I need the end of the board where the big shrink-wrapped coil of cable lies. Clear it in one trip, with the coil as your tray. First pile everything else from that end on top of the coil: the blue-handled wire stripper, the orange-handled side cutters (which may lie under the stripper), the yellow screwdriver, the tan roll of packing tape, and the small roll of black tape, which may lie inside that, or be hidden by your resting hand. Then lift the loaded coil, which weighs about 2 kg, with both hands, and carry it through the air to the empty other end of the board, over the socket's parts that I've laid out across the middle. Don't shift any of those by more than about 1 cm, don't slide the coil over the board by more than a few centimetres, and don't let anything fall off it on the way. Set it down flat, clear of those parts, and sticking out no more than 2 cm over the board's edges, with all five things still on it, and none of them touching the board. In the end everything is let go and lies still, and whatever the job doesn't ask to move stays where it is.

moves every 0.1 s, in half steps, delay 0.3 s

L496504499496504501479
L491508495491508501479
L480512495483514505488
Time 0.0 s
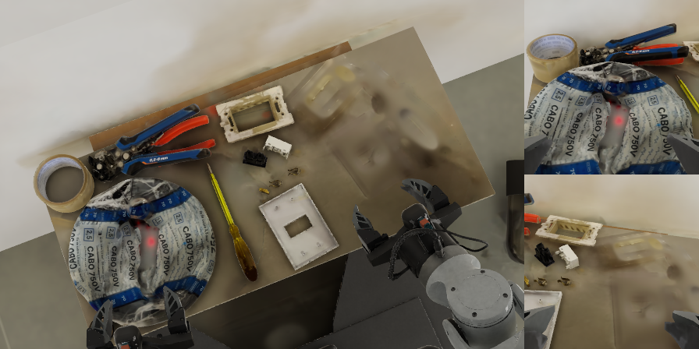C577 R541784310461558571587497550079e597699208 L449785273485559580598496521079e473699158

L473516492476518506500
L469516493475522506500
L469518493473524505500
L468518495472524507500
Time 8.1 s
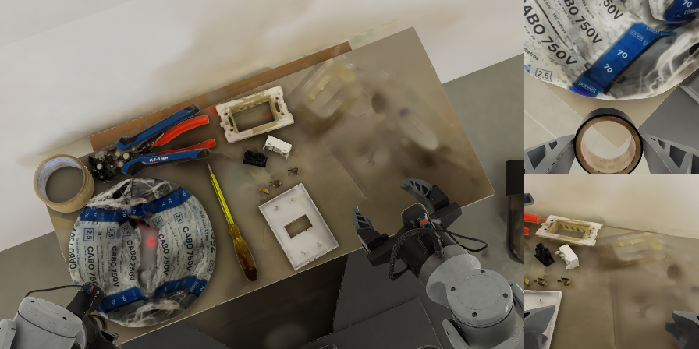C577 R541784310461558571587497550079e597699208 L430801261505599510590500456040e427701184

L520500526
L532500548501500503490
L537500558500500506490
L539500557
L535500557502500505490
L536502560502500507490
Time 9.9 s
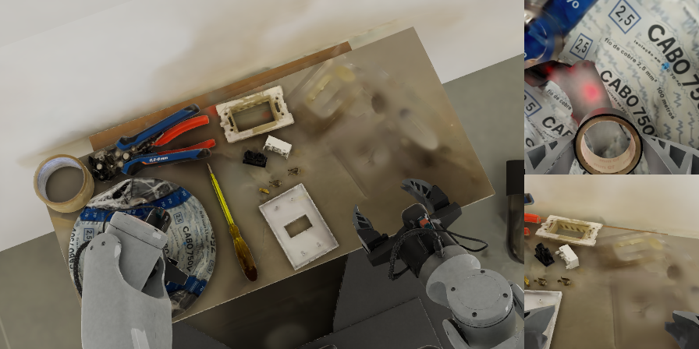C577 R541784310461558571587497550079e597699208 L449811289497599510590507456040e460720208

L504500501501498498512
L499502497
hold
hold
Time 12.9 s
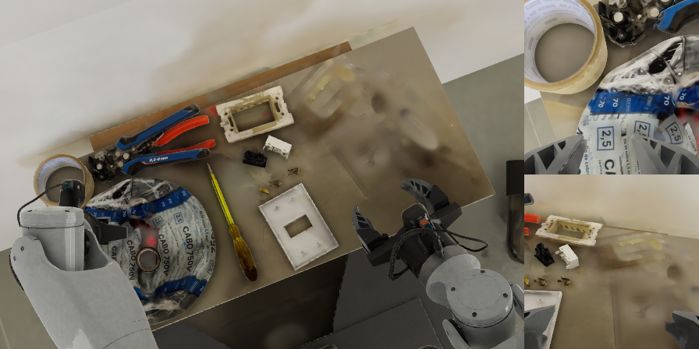C577 R541784310461558571587497550079e597699208 L424800303493596528600506504031e474720222

L457496525510480497500
L469498523510484497500e502490537
L472500518507484498500e503490533
L477498517505484498500
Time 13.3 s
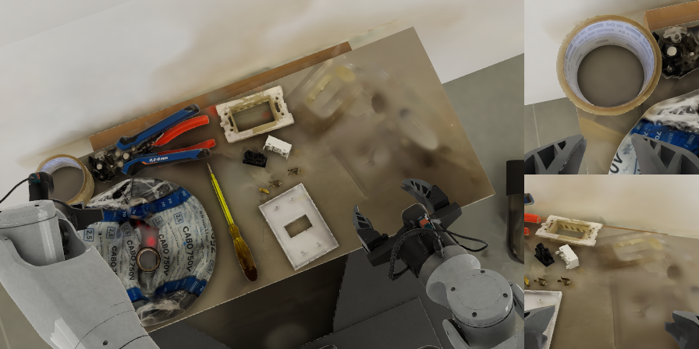C577 R541784310461558571587497550079e597699208 L415799307490594533598504520031e473718229

L482496515505488498500
L486498514505492498500
L488498510504494499500
L490498509503494499500
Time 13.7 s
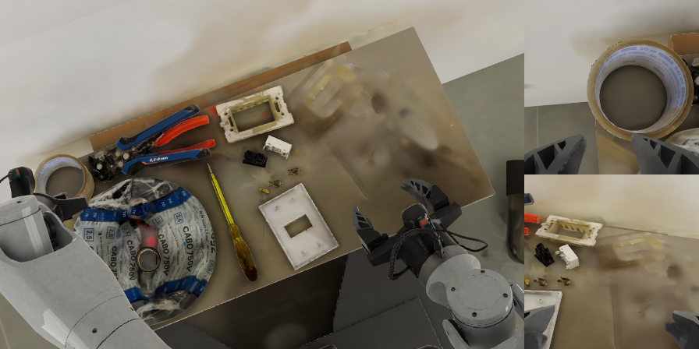C577 R541784310461558571587497550079e597699208 L409799310487593535595502530031e473717234

L491498507503494499500
L492498510503494499500
L493500508503494499500
L494500511503496497500
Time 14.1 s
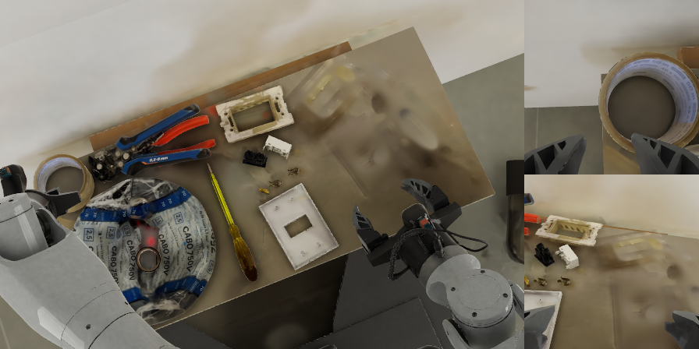C577 R541784310461558571587497550079e597699208 L407798312486592537594501534031e472716236

L497500508
L497498503
hold
hold
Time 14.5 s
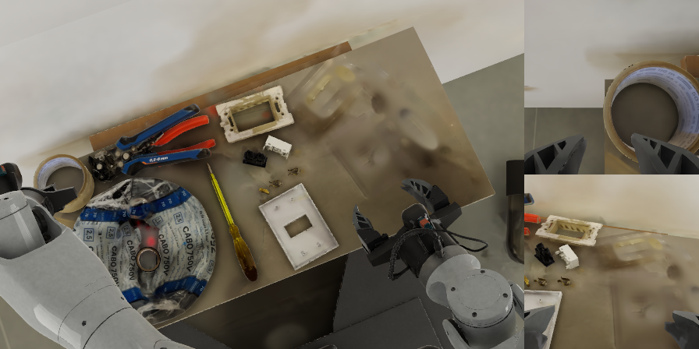C577 R541784310461558571587497550079e597699208 L405799313485592537593500537031e471715238

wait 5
L498510506
L497520509
L498538512
L496550518
L499544515
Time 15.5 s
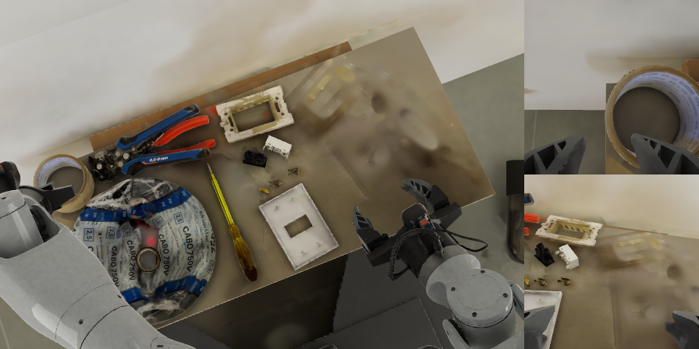C577 R541784310461558571587497550079e597699208 L405800314485591538593499537031e470715239

L500534513
L501520509
L501512503
L502506501500500500469
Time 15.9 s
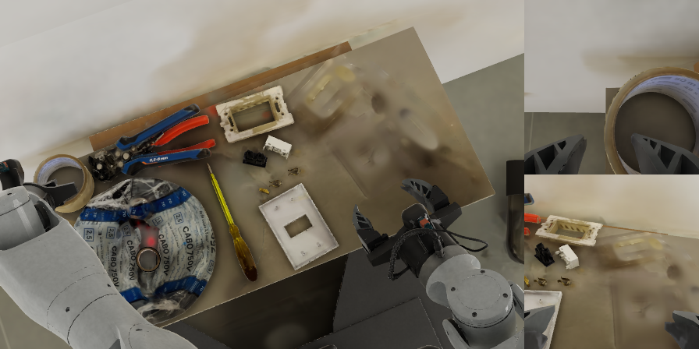C577 R541784310461558571587497550079e597699208 L403808317485591538593499537031e465713242

L501504498499500502469
L502502501500500500483
L503502499500500500492
L503502499500500500492
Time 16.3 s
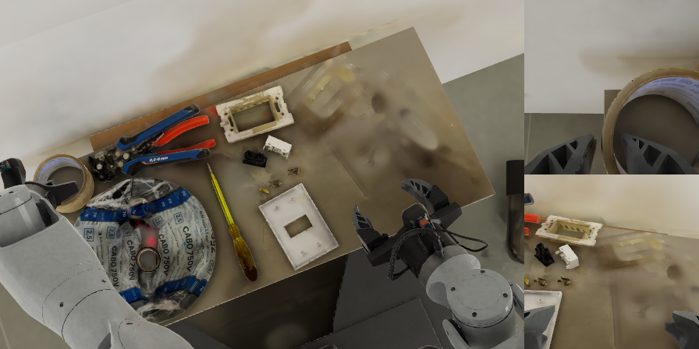C577 R541784310461558571587497550079e597699208 L403810318485591538593499537013e463712244

L503502499500500500492
L503494499
L503486499
L500454500
L499426502
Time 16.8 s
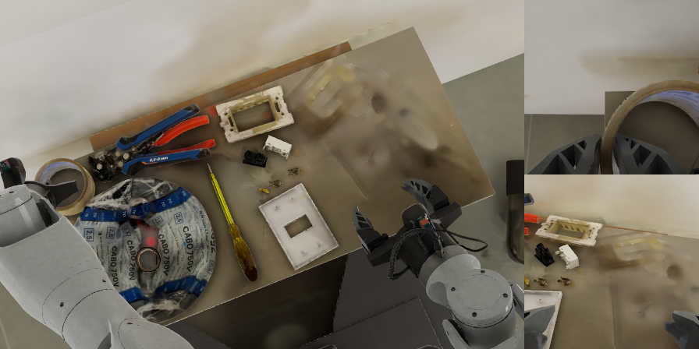C577 R541784310461558571587497550079e597699208 L403809318485591538593499538008e463712243

L499428504
L497444503
L498470499
L497490501
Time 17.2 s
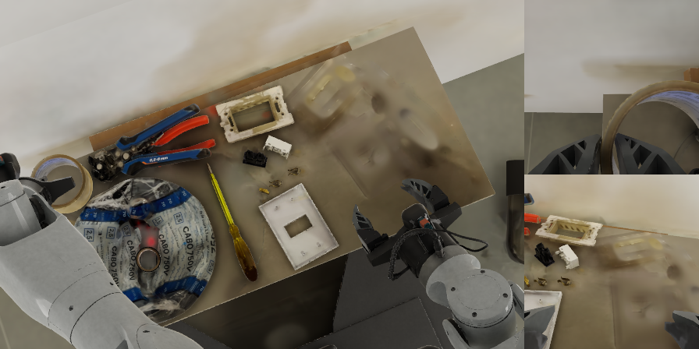C577 R541784310461558571587497550079e597699208 L404800317486591538593499538008e467714242

hold
hold
hold
hold
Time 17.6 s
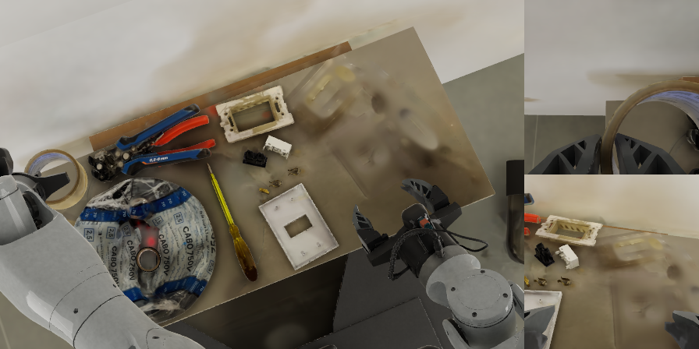C577 R541784310461558571587497550079e597699208 L403795318485591539593499538008e469714240

L510500495497506501493
L519500488497512501493
L533500478499522502493
L541500470499530504493
L547500464498534506493
L547500464498534506493
L549500464496534505493
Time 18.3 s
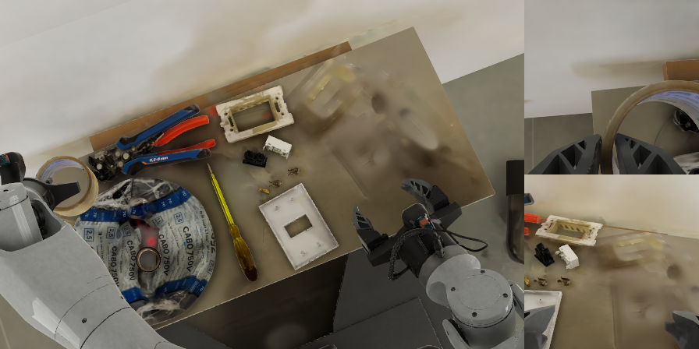C577 R541784310461558571587497550079e597699208 L409795315489591539596500526008e471716235

L549500464496536505493
L550500467498536506493
L549500464498534506493
L553500466499534504493
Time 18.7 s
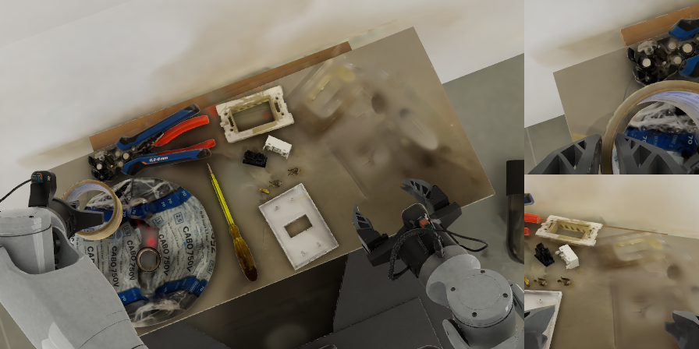C577 R541784310461558571587497550079e597699208 L419795308497592539600503502008e473719224

L551500465499534504493
L551500463497534503493
L551500465496534505493
L540512472499528504493
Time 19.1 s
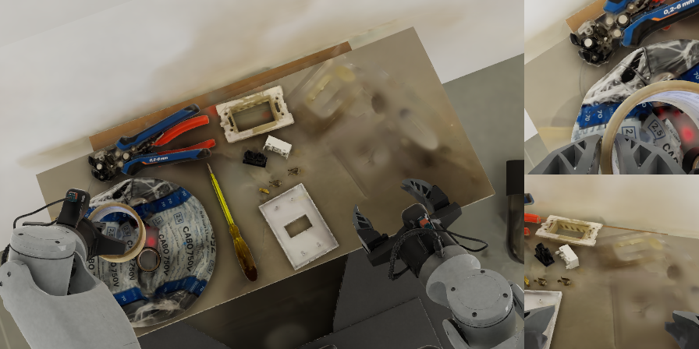C577 R541784310461558571587497550079e597699208 L430795301504592538597506477008e474721214

L533524480499522502493
L515534486499512502493
L508540494
L503528497
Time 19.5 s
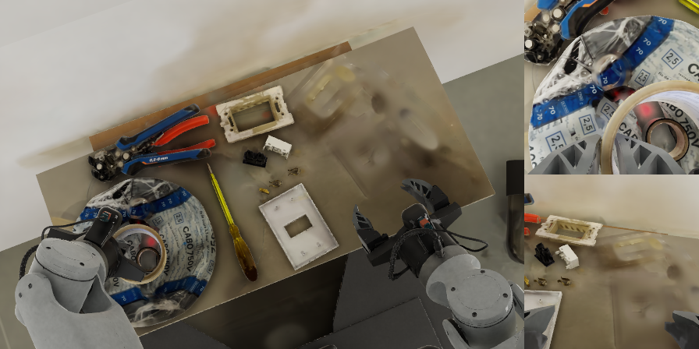C577 R541784310461558571587497550079e597699208 L439796295510593536590508456008e474721207

L500512500
L501508498498498499521
L501508496498498499521
L501504498500500500515
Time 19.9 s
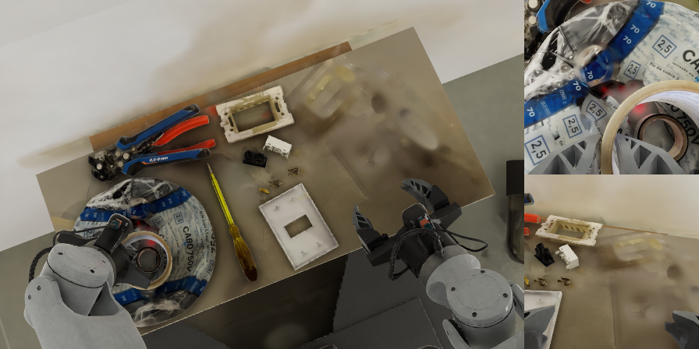C577 R541784310461558571587497550079e597699208 L440802295510593535588508453008e474721206

hold
hold
hold
hold
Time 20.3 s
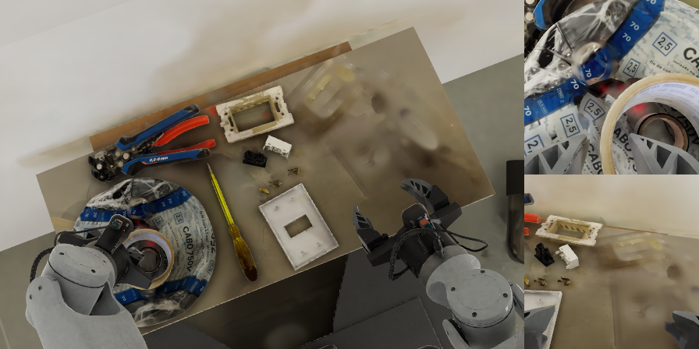C577 R541784310461558571587497550079e597699208 L440803294510593535588508453027e474721206

L501486498
L501470498
L499460502
L499460504
L497476501
L498490499e489500494
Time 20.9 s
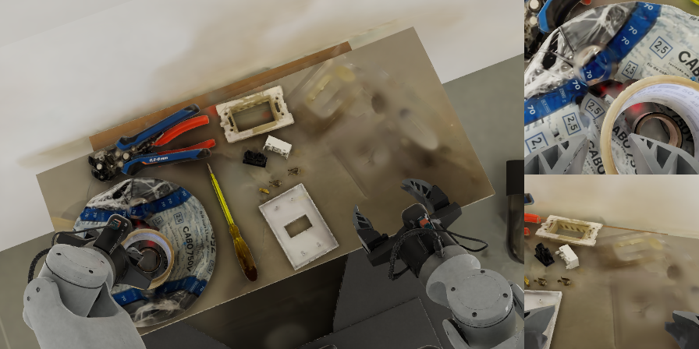C577 R541784310461558571587497550079e597699208 L441799294510593535588508453027e474721205

hold
hold
hold
hold
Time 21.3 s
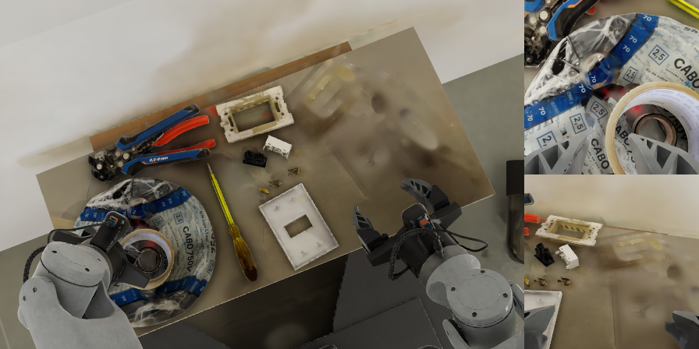C577 R541784310461558571587497550079e597699208 L440795294510593535588508453027e474721204

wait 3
L501500504e497500503
L501498515503498497500e494500504
L504496531508494494500e491502507
L503494544513492494500e486502510
L506492553515492493500e483502511
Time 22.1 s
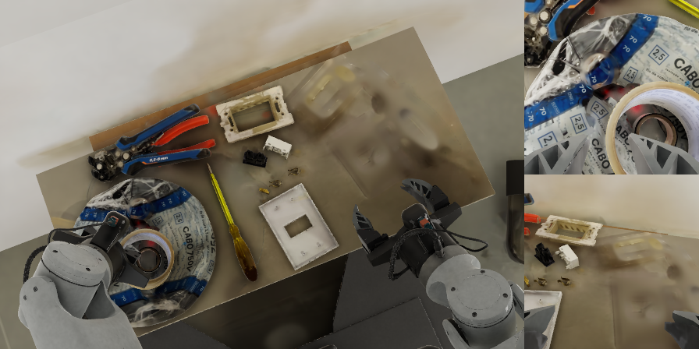C577 R541784310461558571587497550079e597699208 L441795295510593536588508453027e473721204

L506490560515488493500e479502516
L505490563516486491500e477500517
L502490565515484488500e472500520
L495492562513480488500e469500521
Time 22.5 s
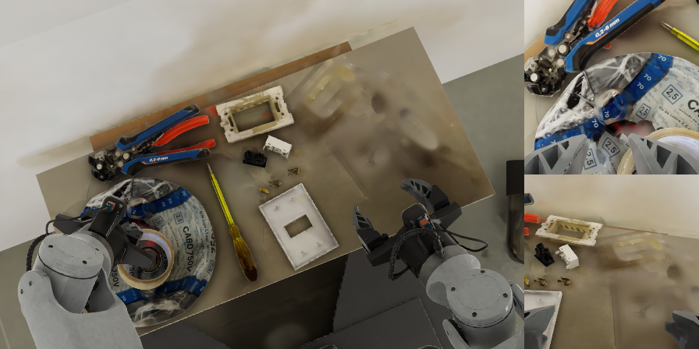C577 R541784310461558571587497550079e597699208 L442793304512588545591508460027e470721206

L492494557511478487500e469498521
L489500549507478486500e469498523
L484504543505476487500e469496523
L478508537500474487500e467496522
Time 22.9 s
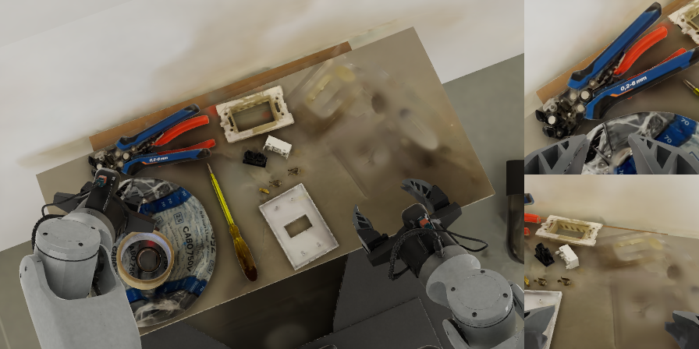C577 R541784310461558571587497550079e597699208 L442791317512581557597503474027e465721209

L479514524496474488500e467494522
L473518516493476489500e469494521
L474524508491476488500e469492521
L470526502491476490500e470492519
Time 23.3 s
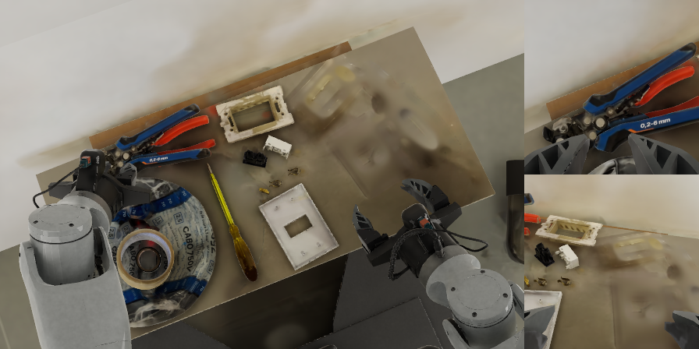C577 R541784310461558571587497550079e597699208 L438792325510579561600493494027e458720213

L472526494488480492500e472492518
L474526491486482493500e477492517
L474522489487482493500e479492516
L479520488489486494500e481494512
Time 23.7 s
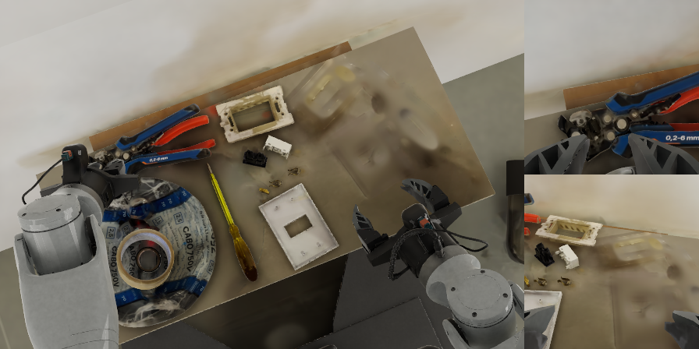C577 R541784310461558571587497550079e597699208 L433796326506582558598485512027e452719217

L481518487489490496500e484494509
L486512491492492497500e488496509
L491506497496494499500e494498504
L496502499e497498503
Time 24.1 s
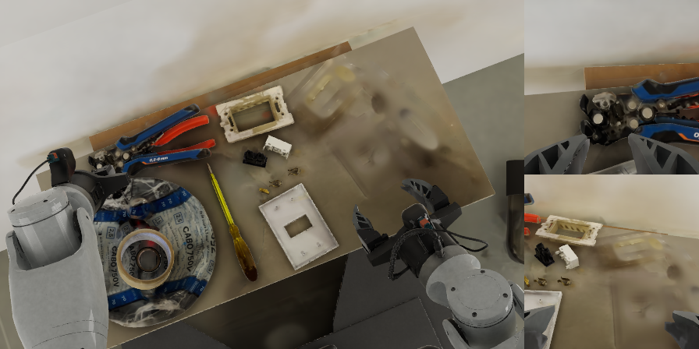C577 R541784310461558571587497550079e597699208 L428801324503586551595481525027e448717219

hold
hold
hold
hold
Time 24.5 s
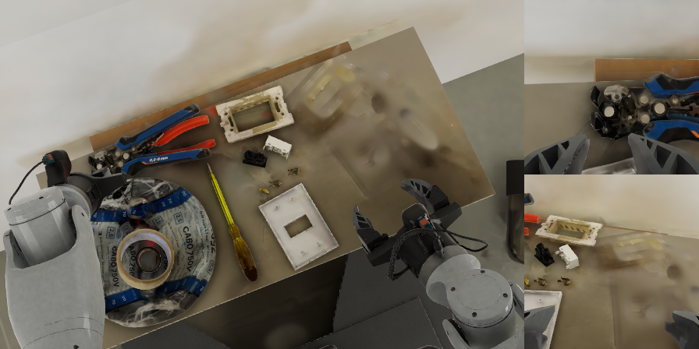C577 R541784310461558571587497550079e597699208 L427802322503588548594481529027e447717220

hold
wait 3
L500504500500500500519
L499506502500500500519
L501510504500500500511
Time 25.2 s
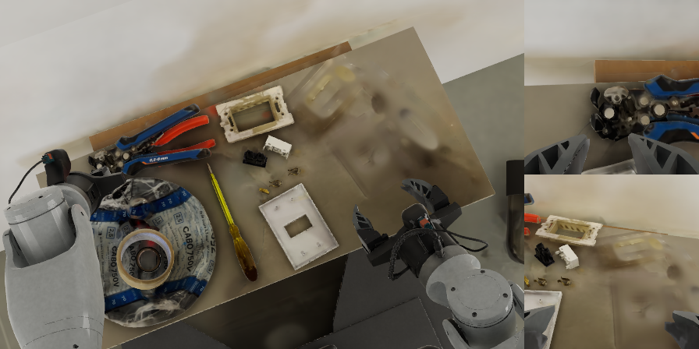C577 R541784310461558571587497550079e597699208 L427802323503588548594481529027e447717220

L502510507
L504510506
L503506503
L503508503
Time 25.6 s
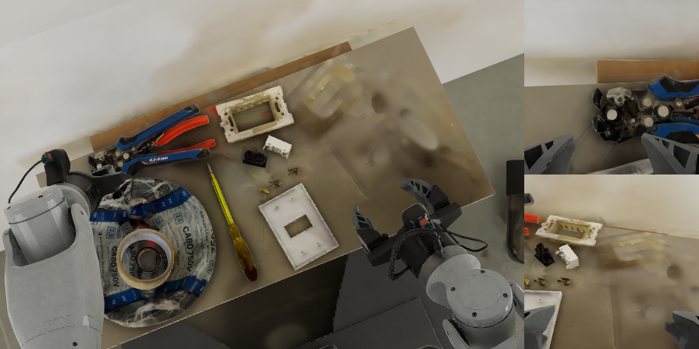C577 R541784310461558571587497550079e597699208 L427803323502588548594481529044e447717221

L502510505
L504512506
L502508505
L504508506
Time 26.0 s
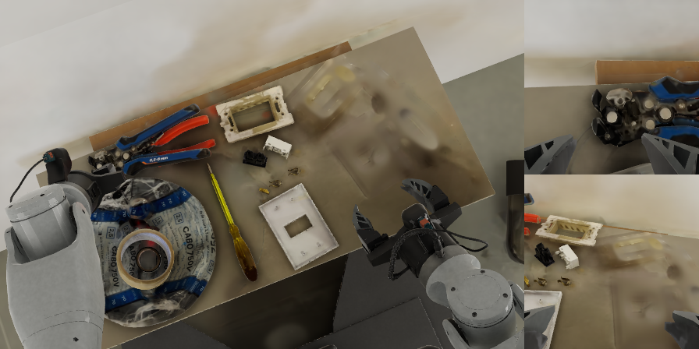C577 R541784310461558571587497550079e597699208 L427805324502588548594481529044e447716223

L502508505
L504510506
L502508505
L504508506
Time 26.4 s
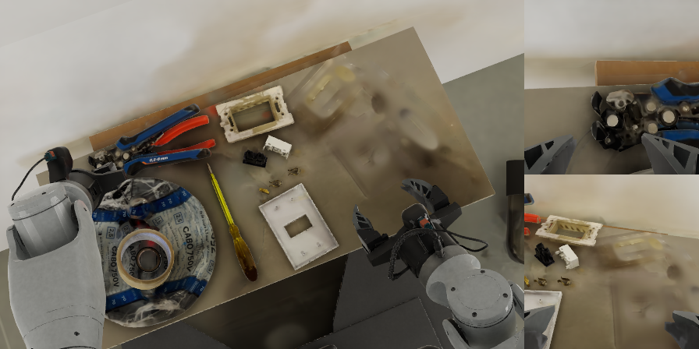C577 R541784310461558571587497550079e597699208 L427806325502588548594481529044e447716224

L504510506500498500500
L504510506
L503508503e493496508
L501508504e491494507
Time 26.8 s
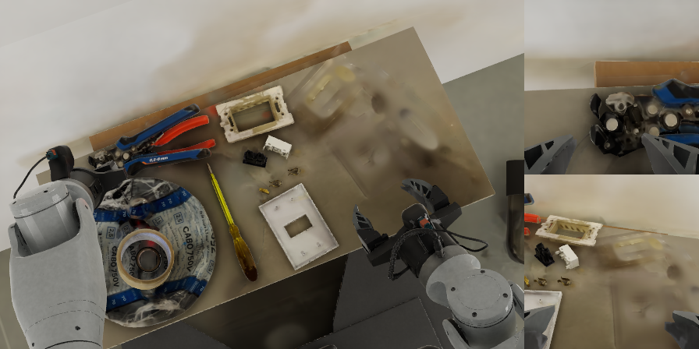C577 R541784310461558571587497550079e597699208 L427808326502588548594481529044e447715226

L499510504
L501510504
L503506503
L503506503
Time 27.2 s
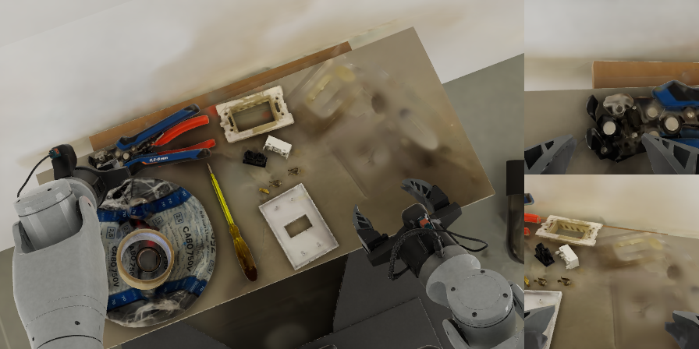C577 R541784310461558571587497550079e597699208 L427810327502588548594481530044e446715228

L502506505
L504508506
L505508504
L503506503
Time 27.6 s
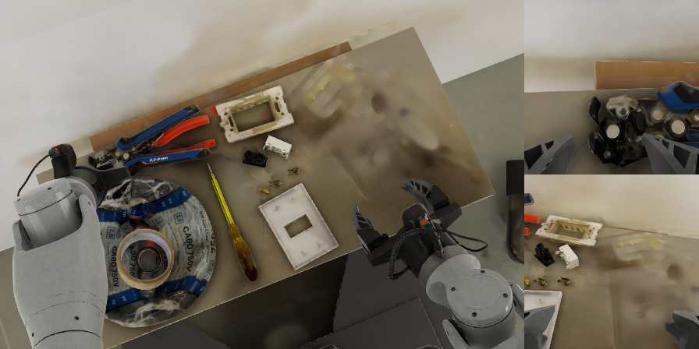C577 R541784310461558571587497550079e597699208 L427811327502588548593481530044e446714230

L503506503
L502506505
L505508504
L503506503
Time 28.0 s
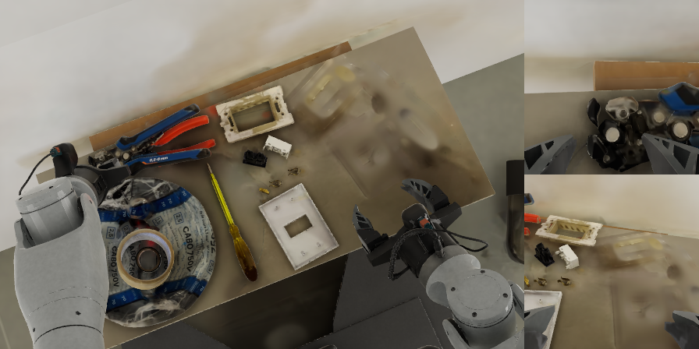C577 R541784310461558571587497550079e597699208 L427812328502588548593481530044e446714231

L504506501
L504508501
L504510499
L500500500
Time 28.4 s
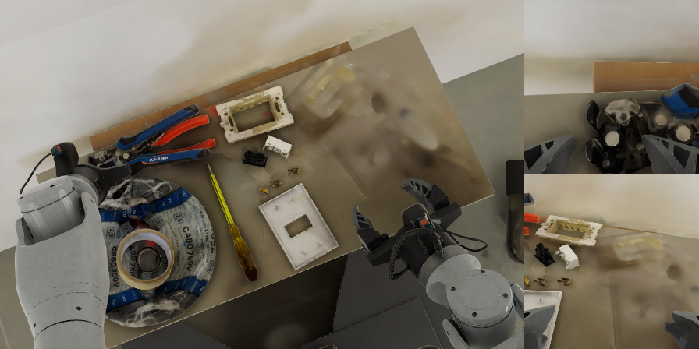C577 R541784310461558571587497550079e597699208 L427813329502588548593481530045e446713233

L500500500500500500500
hold
hold
L501502498500500500460
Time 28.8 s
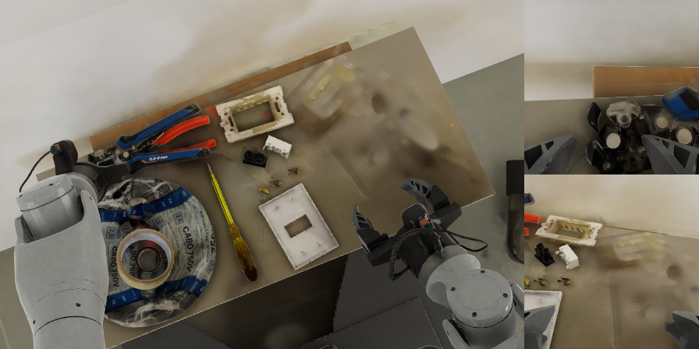C577 R541784310461558571587497550079e597699208 L426813329502587549593481530045e446713234

L501502498500500500460
L501502498500500500468
L501502498500500500474
L501502498500500500474
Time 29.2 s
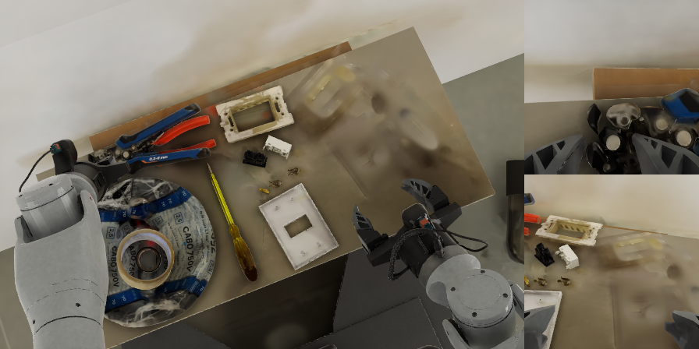C577 R541784310461558571587497550079e597699208 L426813330502587549593481530029e446713234

L501502498500500500474
L503492499
L503482499
L499458502
L497434509
L497424514
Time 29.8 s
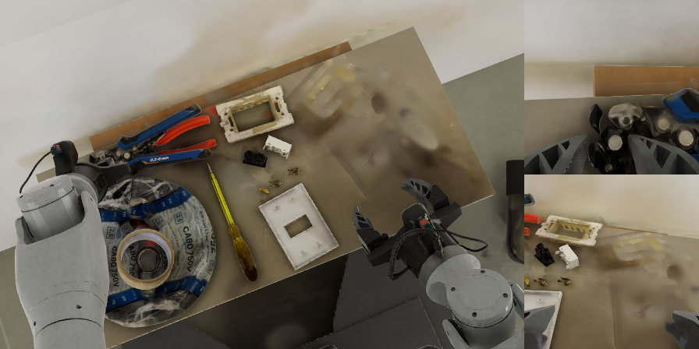C577 R541784310461558571587497550079e597699208 L427813329502588548594482530026e446713233

L500424513
L499452510
L496476511
L498492506
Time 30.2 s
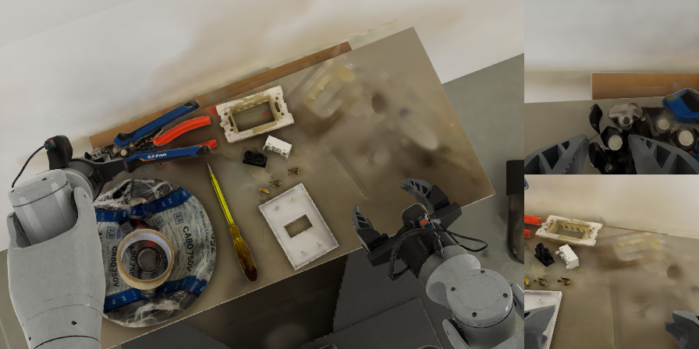C577 R541784310461558571587497550079e597699208 L427802328502588547594482530026e446715227

L498492506
L500492506
L499492508
L498494506
L498494506
L499496504
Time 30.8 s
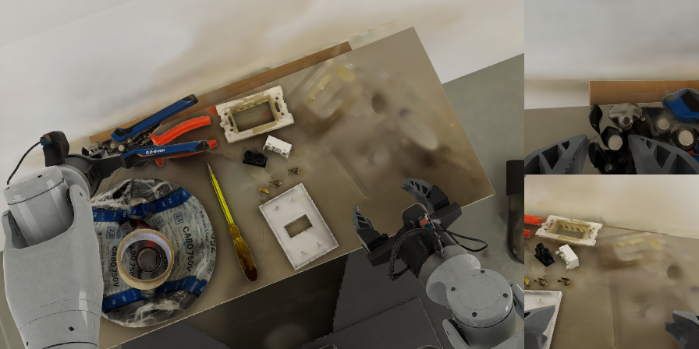C577 R541784310461558571587497550079e597699208 L427799329502587548594482530026e446716225

L499496504
hold
hold
hold
hold
